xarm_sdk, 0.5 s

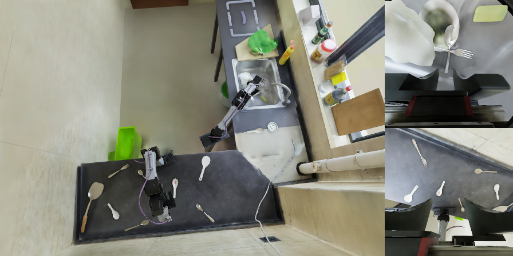R 273 -277 324, 50 -2 -87, -3 -100 0, 87. L -251 711 -111, -5 32 -95, 99 11 -1, 37. Camera 242 -78 1632, -23 11 -97, 42 91 0
right.set_servo_cartesian([273.2, -277.2, 324.1, 179.9, -30.1, -1.7])
right.set_gripper_position(850)
left.set_servo_cartesian([-251.1, 711.2, -110.6, -179.4, -19.0, 96.4])
left.set_gripper_position(366)

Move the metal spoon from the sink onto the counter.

right.set_servo_cartesian([273.2, -277.1, 324.1, 179.9, -30.2, -1.7])
left.set_servo_cartesian([-247.9, 710.8, -136.6, -179.0, -19.2, 96.2])
left.set_gripper_position(378)
